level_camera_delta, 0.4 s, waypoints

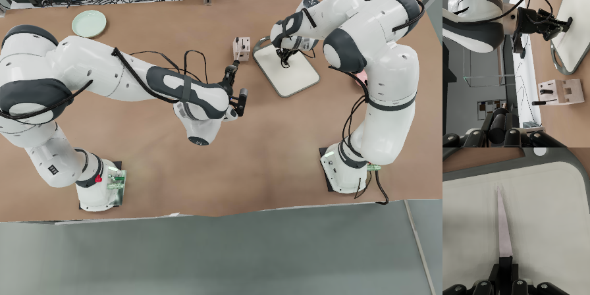R 319 1049 847, -4 99 12, 94 0 33, 16. L 49 801 605, 35 16 92, -5 99 -15, 16. Camera 1078, 0 94 33, 100 0 0

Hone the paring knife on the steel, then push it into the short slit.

R457382478468484538484 L500500500500500500484
